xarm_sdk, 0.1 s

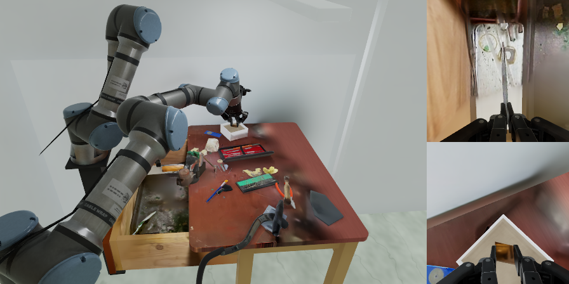R 652 437 54, 18 37 -91, 90 -43 0, 27. L 276 387 -117, 1 5 -100, 0 -100 -5, 5. Camera 386 -820 742, 11 84 -53, 99 -12 1
right.set_servo_cartesian([651.8, 436.9, 54.0, 179.8, -24.1, 64.5])
right.set_gripper_position(266)
left.set_servo_cartesian([275.8, 386.6, -117.3, -177.3, -0.6, -0.3])
left.set_gripper_position(49)

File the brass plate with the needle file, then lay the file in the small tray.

right.set_servo_cartesian([650.9, 437.8, 46.1, 179.8, -24.0, 64.5])
right.set_gripper_position(3)
left.set_servo_cartesian([270.8, 385.3, -126.6, -177.5, -0.4, -0.3])
left.set_gripper_position(4)
